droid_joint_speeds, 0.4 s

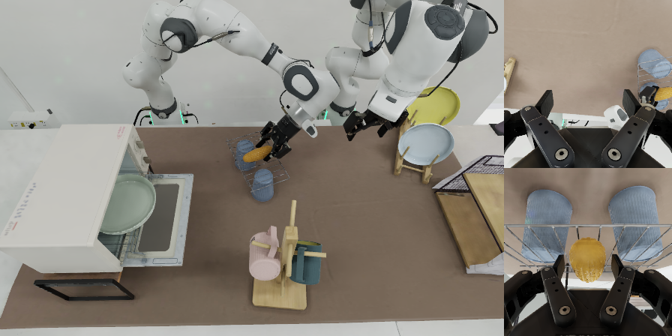R joints 54 32 10 -86 -37 83 -38, 383 13 127, 25 -66 -71, 93 36 0, 65. L joints -26 3 7 -87 -5 83 -22, 519 277 348, -15 -4 -99, 14 -99 2, 88. Camera 1051 -58 916, -61 3 -80, 4 100 1

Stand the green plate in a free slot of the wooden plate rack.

[0.11, 0.03, 0.00, 0.43, 0.00, -0.38, -0.16, 0.24, 0.00, 0.00, 0.00, 0.00, 0.00, 0.00, 0.00, 0.00]
